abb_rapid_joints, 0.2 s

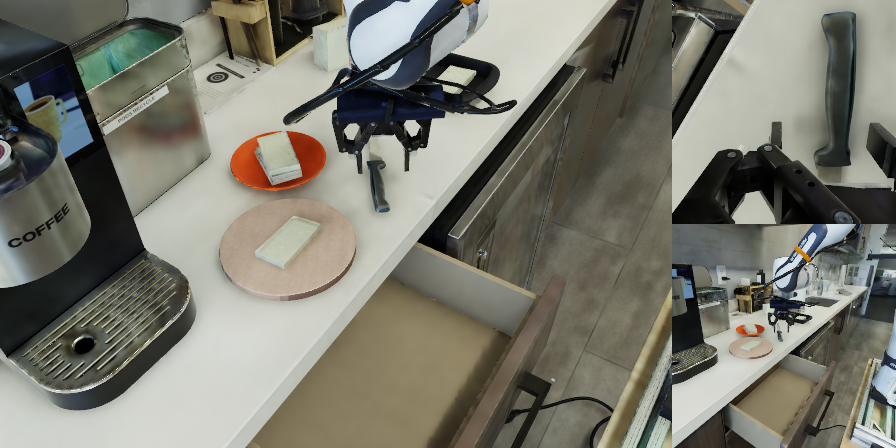R joints 17 11 -18 -133 3 144 49, 519 -18 223, -2 -3 -100, 80 60 -3, 66. Camera 108 590 790, 47 -56 -68, -79 -61 -5
MoveAbsJ [16.5,11.2,-17.9,-132.6,2.7,143.6,49.0], vmax, fine, tool0;
g_MoveTo 65.8;

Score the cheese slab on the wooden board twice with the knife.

MoveAbsJ [15.9,13.5,-17.0,-132.0,5.8,146.1,47.8], vmax, fine, tool0;
g_MoveTo 65.6;
